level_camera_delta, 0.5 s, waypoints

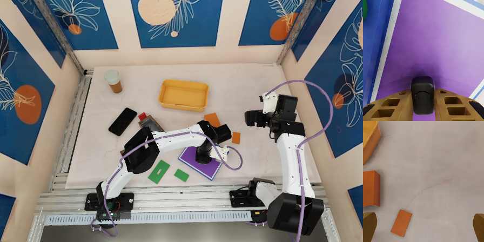R 312 760 474, -8 71 70, 99 1 10, 90. L 81 925 350, 2 100 0, -17 0 -98, 19. Camera 961, -2 86 51, 100 2 0

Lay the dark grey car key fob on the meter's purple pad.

R500500500500500500501 L494508497500500502512
